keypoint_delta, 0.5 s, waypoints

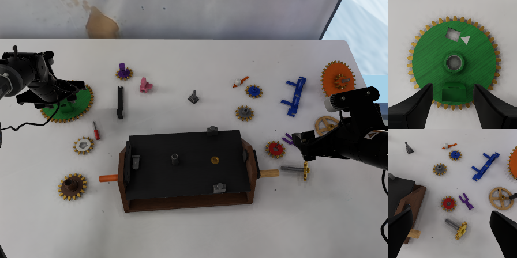R 268 480 289, -18 75 63, 96 1 27, 100. L -357 631 475, -11 94 32, 95 0 31, 52. Camera 683, 2 85 52, 100 -2 0

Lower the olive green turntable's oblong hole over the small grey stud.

R499500500501499500501499500 L500507500496500500505500503
